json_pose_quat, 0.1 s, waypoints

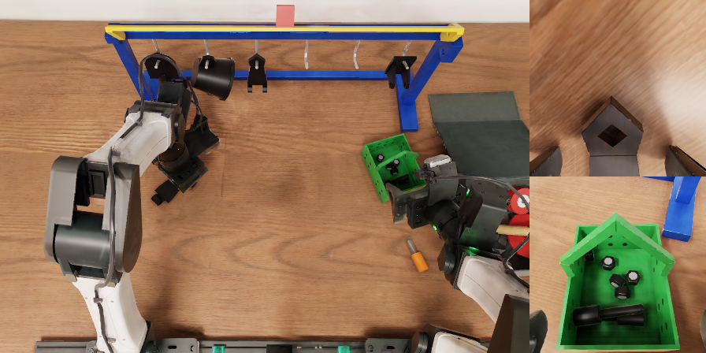R 323 -260 81, 79 24 -57, 29 -96 0, 95. L 363 205 16, -1 1 -100, -69 -72 0, 62. Camera 42 35 898, 34 -1 -94, 0 -100 0
{"right": {"position": [0.323, -0.260, 0.081], "rotation": [0.069, -0.876, -0.131, -0.460], "gripper": 0.095}, "left": {"position": [0.363, 0.205, 0.016], "rotation": [0.001, -0.928, 0.372, 0.004], "gripper": 0.062}}

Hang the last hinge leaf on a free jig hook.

{"right": {"position": [0.323, -0.261, 0.081], "rotation": [0.070, -0.876, -0.134, -0.457], "gripper": 0.096}, "left": {"position": [0.364, 0.203, 0.010], "rotation": [0.002, -0.931, 0.365, 0.001]}}
